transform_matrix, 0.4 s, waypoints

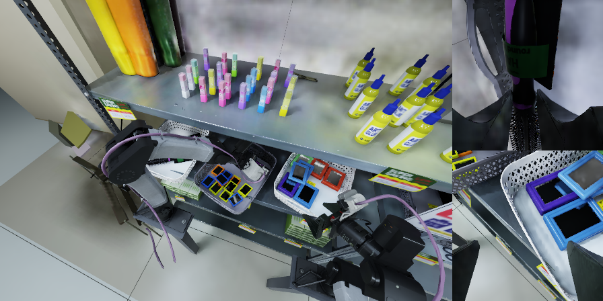R 162 -208 142, 66 67 -34, 71 -71 0, 87. L 329 86 93, 56 -37 -74, -69 29 -67, 23. Camera -120 1 700, 58 22 -79, 35 -94 0
right matrix: 0.243 0.709 0.662 0.162 0.240 -0.705 0.667 -0.208 0.940 -0.004 -0.342 0.142; gripper: 0.087
left matrix: -0.462 -0.686 0.562 0.329 -0.883 0.293 -0.367 0.086 0.087 -0.666 -0.741 0.093; gripper: 0.023

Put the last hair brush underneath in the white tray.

right matrix: 0.241 0.709 0.662 0.162 0.240 -0.705 0.668 -0.208 0.940 -0.002 -0.340 0.142
left matrix: -0.463 -0.658 0.594 0.330 -0.881 0.268 -0.391 0.082 0.098 -0.704 -0.703 0.114; gripper: 0.000
